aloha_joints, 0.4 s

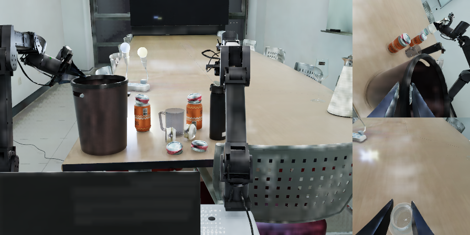R joints -5 135 135 -29 0 0, 663 -357 215, 86 -7 -51, -8 -100 0, 27. L joints 3 105 97 -48 56 0, 438 189 244, 37 -80 -46, -41 -59 70, 19. Camera -854 -151 488, 96 0 -29, 0 -100 -1
[0.059, 1.834, 1.697, -0.839, 0.975, -0.006, 0.21, -0.082, 2.355, 2.358, -0.514, 0.004, -0.009, 0.30]

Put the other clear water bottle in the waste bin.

[0.059, 1.834, 1.697, -0.839, 0.975, -0.006, 0.16, -0.082, 2.334, 2.338, -0.487, 0.007, -0.011, 0.19]
